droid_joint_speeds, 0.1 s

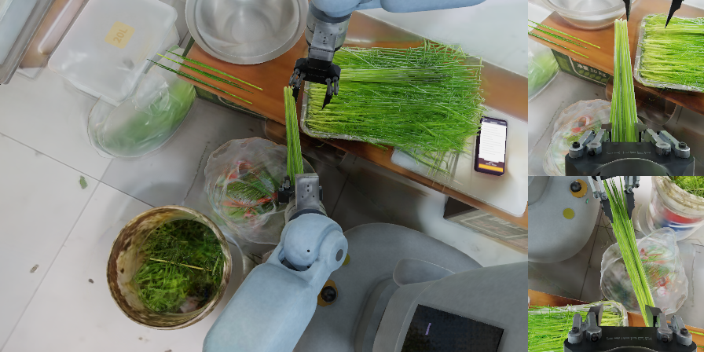R joints -148 -11 104 98 15 -2 -72, 370 -366 220, -7 26 -96, 98 19 -2, 59. L joints -14 -78 77 -107 -101 29 -45, 333 -211 164, 26 -51 -82, -89 -46 0, 31. Camera 311 8 1010, 10 -22 -97, -91 -42 0

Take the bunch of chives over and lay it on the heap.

[0.49, -0.21, -0.62, 0.02, -0.01, 0.15, 0.18, 0.42, 0.00, 0.00, 0.00, 0.00, 0.00, 0.00, 0.00, 0.80]
